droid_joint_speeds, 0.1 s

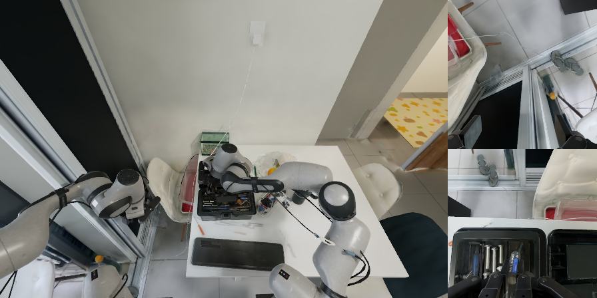R joints 136 -61 -99 -115 -56 125 -30, 528 18 161, -1 30 -95, 100 -1 -2, 14. L joints 120 51 -122 -155 61 110 74, 381 347 217, 11 21 -97, -89 46 0, 89. Camera -88 -31 1146, 69 -3 -73, -3 -100 2

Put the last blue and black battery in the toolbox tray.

[0.00, 0.02, -0.01, -0.01, 0.02, 0.01, 0.00, 1.00, 0.00, 0.00, 0.00, 0.00, 0.00, 0.00, 0.00, 0.00]
